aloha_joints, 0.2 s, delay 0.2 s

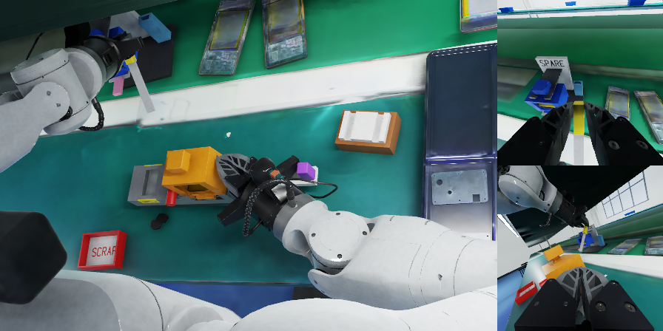R joints -60 -53 -2 -104 56 -29 -13, 310 133 87, 54 84 -2, 77 -50 -40, 0. L joints 30 -17 -12 -114 -105 11 60, 512 341 158, 74 25 -63, 28 -96 -6, 16. Camera 19 -339 817, 32 48 -82, 17 -88 -45
[0.529, -0.299, -0.217, -1.996, -1.835, 0.200, 1.044, 0.20, -1.049, -0.931, -0.038, -1.808, 0.973, -0.508, -0.232, 0.00]

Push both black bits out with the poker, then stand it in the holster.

[0.580, -0.364, -0.237, -1.890, -1.648, 0.058, 1.026, 0.00, -1.055, -0.925, -0.044, -1.803, 0.974, -0.504, -0.235, 0.00]
